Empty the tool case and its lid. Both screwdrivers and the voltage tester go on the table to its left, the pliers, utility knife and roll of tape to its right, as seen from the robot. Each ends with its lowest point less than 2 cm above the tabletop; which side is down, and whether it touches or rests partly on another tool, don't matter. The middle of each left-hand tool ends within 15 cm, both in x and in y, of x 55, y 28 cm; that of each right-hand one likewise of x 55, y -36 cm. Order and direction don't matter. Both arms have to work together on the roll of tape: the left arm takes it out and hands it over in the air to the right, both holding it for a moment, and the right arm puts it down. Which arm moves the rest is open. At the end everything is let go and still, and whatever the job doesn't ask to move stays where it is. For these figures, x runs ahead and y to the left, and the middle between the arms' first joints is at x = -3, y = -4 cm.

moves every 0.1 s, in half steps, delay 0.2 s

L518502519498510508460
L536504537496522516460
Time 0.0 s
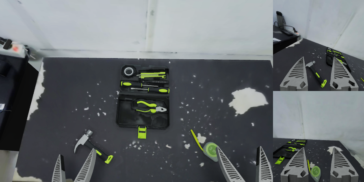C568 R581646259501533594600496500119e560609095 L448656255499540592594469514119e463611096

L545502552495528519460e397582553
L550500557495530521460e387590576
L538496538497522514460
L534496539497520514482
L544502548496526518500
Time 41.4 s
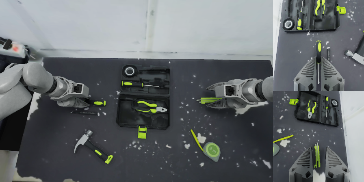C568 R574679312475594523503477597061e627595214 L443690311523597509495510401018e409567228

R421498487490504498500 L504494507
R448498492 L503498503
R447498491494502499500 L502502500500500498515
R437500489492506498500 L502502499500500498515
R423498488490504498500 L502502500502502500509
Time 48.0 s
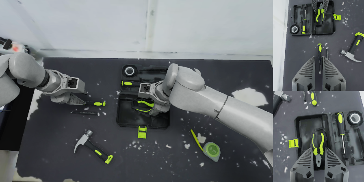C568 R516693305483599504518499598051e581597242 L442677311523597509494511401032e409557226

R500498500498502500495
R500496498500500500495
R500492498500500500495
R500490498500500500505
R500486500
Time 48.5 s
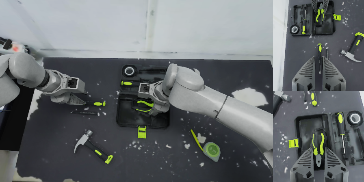C568 R516693304483599504518500598050e581596242 L442677311523597509494511401032e409557226

R500484500
R500482500
R500484500
R498486500
R499484498
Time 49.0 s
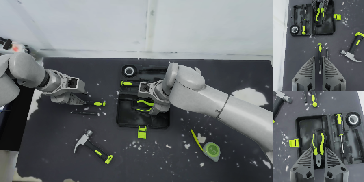C568 R516691305484599504518499598050e581595242 L442677311523597509494511401032e409557226

R499482498
R499482498
R498488500
R498492500
R498492500
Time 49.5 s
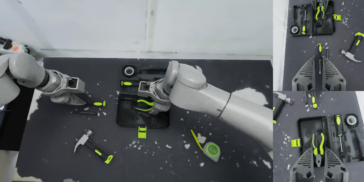C568 R516689304484599504518499598050e581594243 L442677311523597509494511401032e409557226

R498492500
R498494500
R498494500
R498494500
R498494500
R498496500
R498496500
R499496498
R499496498
R498496500
R498496501
R498496500
R496496499
R496496499
R498496500
R498496500
R498496500
R498496500
R498496500
R498496501
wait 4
R506476499
R515454497
R542458498500498500500
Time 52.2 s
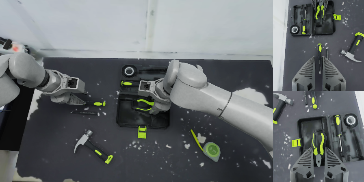C568 R516687304483599503518500598050e584592243 L442677311523597509494511401032e409557226

R564472497500496500500
R573484497500494500500
R575492497
R579498498502494499500
R581502497502494499500 Le507490504
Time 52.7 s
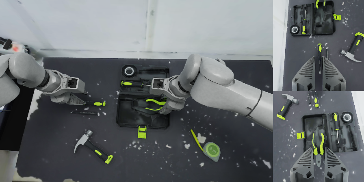C568 R529679302482598502515501599050e595587241 L442677311523597509494511401032e409556227

R554502498 Le509488506
R556502499500496498500 L506490510
R569502496500494498500 L506494508
R579500498502494499500 L505498503
R554502498 L505500503
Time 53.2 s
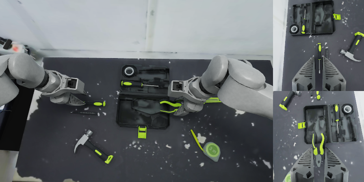C568 R545679300483598501511501599050e607585236 L441677310522597509494510401032e409555227

R554502498502496499500 L504500501
R567502495500494498500 L504500501
R579502494500494500500 L504498501
R554502498 L503498503
R554502497500496498500e528482478 L503498503
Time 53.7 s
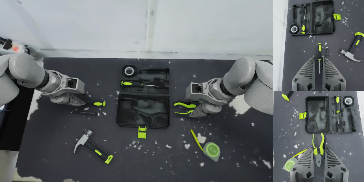C568 R560679299482598500507501600050e617583230 L442677310522597509494510401032e410555227

R567502494500492498500e531480473 L504500501
R574494499502494500500 L504500501e509490506
R553498500 L504500501e509490506
R554512497502496499500 L507488512
R565522493502492499500 L506494508
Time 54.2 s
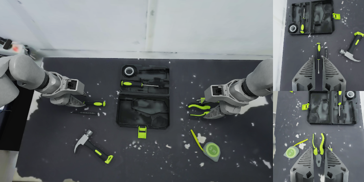C568 R574679298482598500503501600050e624581223 L441678310522597508494510401032e410554227

R568524492500494498500 L505496503
R551542492 L505496503
R541560491e504512493 L505498503
R527564490e499512498 L505498503
R507550498 L506498501
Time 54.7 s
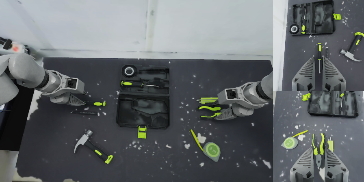C568 R587687296483599500500500600050e627583219 L441677310522597509494510401032e411554228

R501538496 L530498511500500500495
R500532490 L555498521502500500495
R499520494 L567500528504500501495
R499512494 L572502527
R499508494 L572502525502502500500
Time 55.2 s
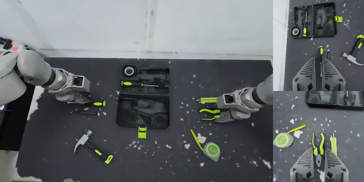C568 R588694297483599501500499600050e627585219 L449677314522597510494512401026e415554231

R499508494498498500516 L572502527
R499508494498498500516 L572502527503500503500
R500508492498498500510 L574502528
R500508490 L548500516
R500508492e501488502 L547502517501502502500
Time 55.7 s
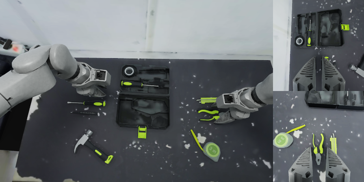C568 R588694297483599501500499600064e627585219 L467677320521597512493514401025e425554237

R501506494e501486502 L560500525
R498494508 L576500526502502500500
R499498504 L548502516e530514513
R500490500 L548504514502500500500e530516513
R500478500 L555508519
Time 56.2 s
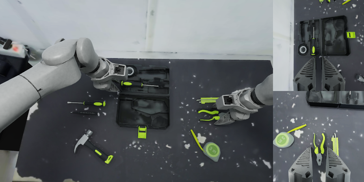C568 R588695296483599499499500600064e627583220 L481676326521597513491515402025e436556242

R502472500 L570504527503502503500
R504482501 L548502516
R504478501 L541512510
R502472499 L538520513
R504470501 L541522510501500502500
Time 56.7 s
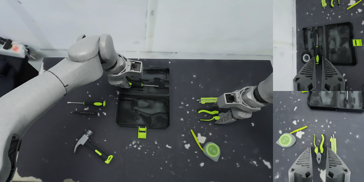C568 R588689296483599499498500600064e627581219 L492677331520597515491517402025e446559245

R504476501 L535518508
R504480501 L528512511
R504484501e502480499 L517514506
R505486503e502478500 L512516501
R500482508 L508514502
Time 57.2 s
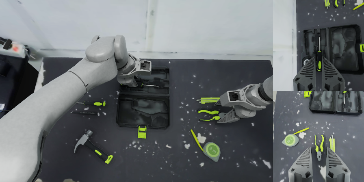C568 R588684295483599499499501600064e628579219 L499681333519597515491517402025e454563247

R499486506 L508512502
R500492500 L506512499
R502494499 L506510501
R500494498 L507510504
R501496496 L507508504
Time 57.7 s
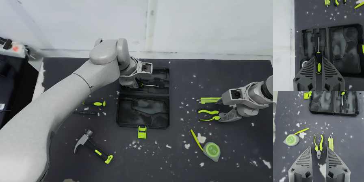C568 R588681297483599500499500600064e628576219 L499685333519597515491517402025e456565247

R503498497 L506504501
R505502497e500488500 L503500503
R504502499e500488500 L503498503
R498494508 L503498503
R497498503 L503498503
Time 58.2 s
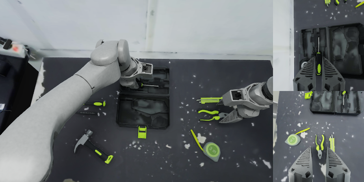C568 R588681296483599499499501600064e628575219 L499686333519597515491517402025e457566247

L503498503
L503498503
L503498503
hold
hold
hold
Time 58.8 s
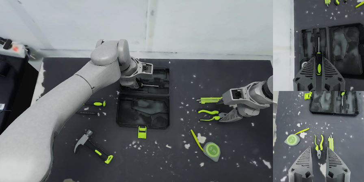C568 R588681296483599500499500600064e628574219 L500686333519597515491517402025e457567247

hold
L502506500
L501510502
L499512504
L500508502
L500508498
L499510498
L499510498
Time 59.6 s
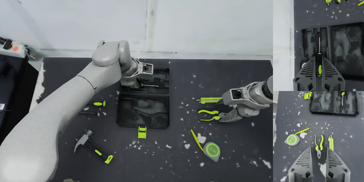C568 R588681296483599500499500600064e628574219 L500688334519597516491518402025e458568247

L499510498
L498512500
L498508500
L500508500
L498508500
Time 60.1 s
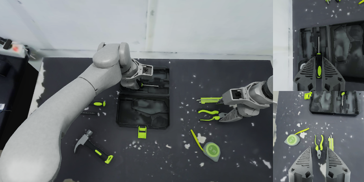C568 R588681296483599500499500600064e628574219 L500690334519597515491517402025e459570247

L498508500
L498506501
L498504500500498500495
L498502500500498500495
L496502499500498500489
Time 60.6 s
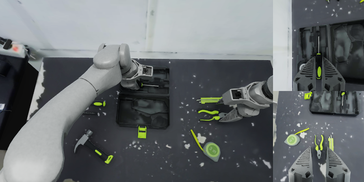C568 R588681296483599500499500600064e628574219 L500691334519597515491518402022e460571247

L496500501500498500490
L494500499500498500490
L494500499500498502495
L494500501498498501495
L494496501498498500495
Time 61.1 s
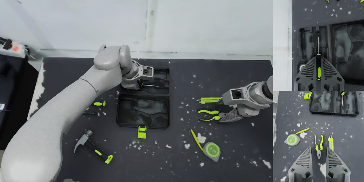C568 R588681296483599500499500600064e628574219 L501691334519597516491518402018e459570247

L499494498500500500505
L498490500
L495486503
L493486502
L492490500
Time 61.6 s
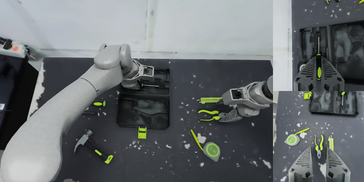C568 R588681296483599500499500600064e628574219 L501690334519597516490518402018e459569247

L492490498
L494488499
L494488499
L495488497
L497492497
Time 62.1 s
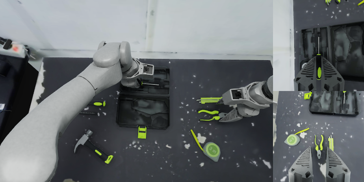C568 R588681296483599500499500600064e628574219 L500687334519597516490518402018e458568247

L497496497
L497500497
L497500497
L497500497
L497500497
L497500497
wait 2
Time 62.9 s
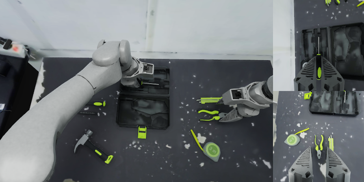C568 R588681296483599500499500600064e628574219 L500686334519597516490518402018e457566247

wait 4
L492476498
L486452497
L462454497
L440468494
L428476491
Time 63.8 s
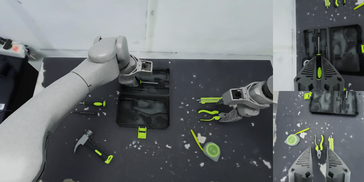C568 R588681296483599500499500600064e628574219 L497680333519597516491517402018e452562246

L430484491
L428492493
L427496495502500500500
L451496499
L451498497e458504486
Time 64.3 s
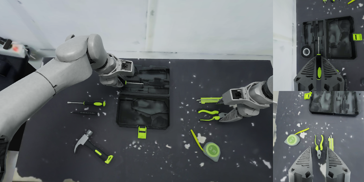C568 R588681296483599500499500600064e628574219 L478677330518597515492516402018e438558243

L440498494e449506482
L427504487500500500500
L452502493
L450500494
L438498491
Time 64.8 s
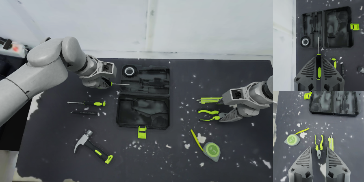C568 R588681296483599500499500600064e628574219 L464677328518597516494517402018e427558239

L427500489500500500500
L450498492
L450506494
L438514493
L431518490
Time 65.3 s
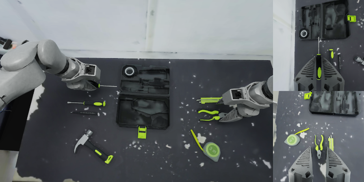C568 R588681296483599500499500600064e628574219 L450677326519597516494517402018e420559236

L445538491
L457556492
L477562494
L490558498
L500542498
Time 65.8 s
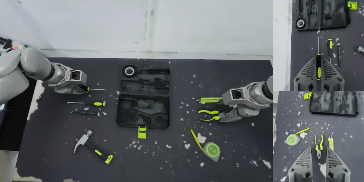C568 R588681296483599500499500600064e628574219 L437686324518597516495517402018e418563235

L504530499
L504514501
L506506501
L505502503502502500515
L505502503502502500515
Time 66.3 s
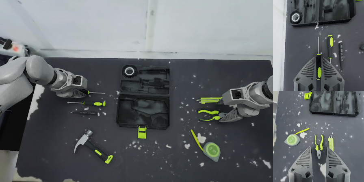C568 R588681296483599500499500600064e628574219 L437692324518597515494517402018e419567236

L503502503502502500509
hold
hold
hold
L500486500
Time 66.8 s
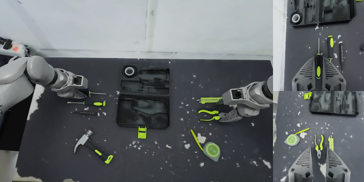C568 R588681296483599500499500600064e628574219 L437692324519597516494517402032e419566235

L500470500
L498452501
L498446501
L496454501
L496464501
L496480499
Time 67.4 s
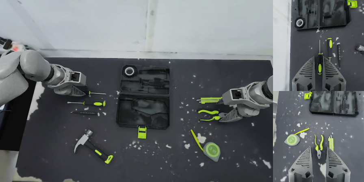C568 R588681296483599500499500600064e628574219 L438682324519597516494518402032e416562234

L498494500
hold
hold
hold
hold
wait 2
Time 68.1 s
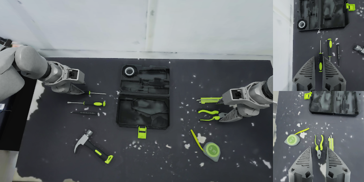C568 R588681296483599500499500600064e628574219 L437680324519597516494518402032e416560233

hold
L514498510505514505495
L529498517508528510495
L543494525512534511489
L543494527512534511491
L546494523512536511500
L543496525512536511500
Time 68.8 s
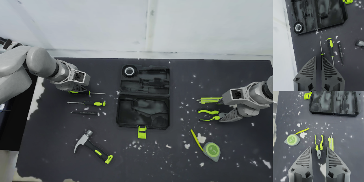C568 R588681296483599500499500600064e628574219 L443680328513597519472522407018e419559235

L544496523510536511500
L544496523510534511500
L544496523512534511500
L544494523512536511500
L546494521510536511500
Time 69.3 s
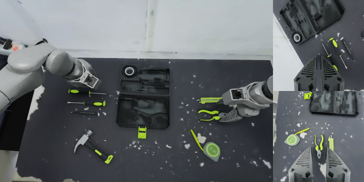C568 R588681296483599500499500600064e628574219 L451680334508596525443525422018e425558238

L544496523510534511500
L544496523512534511500e519506509
L544496521512536511500e517504508
L546502513508536510500
L544502515508534510500
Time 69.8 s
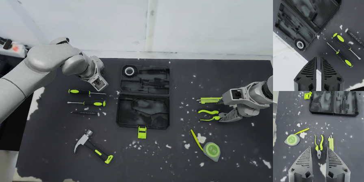C568 R588681296483599500499500600064e628574219 L461678340506594533419524446018e431558241

L545498519510534511500
L543496518510536511500
L543496518510536511500
L543498518509534513500
L543498517509534513500
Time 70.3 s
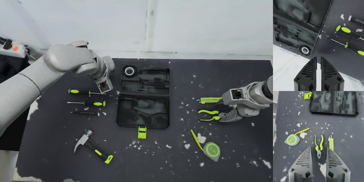C568 R588681296483599500499500600064e628574219 L470678345507592540405518476018e438558243

L545496517510534511500
L539498516510534511500
L538502515507534512500
L532506512507534512500
L533510510510534511500e510508502
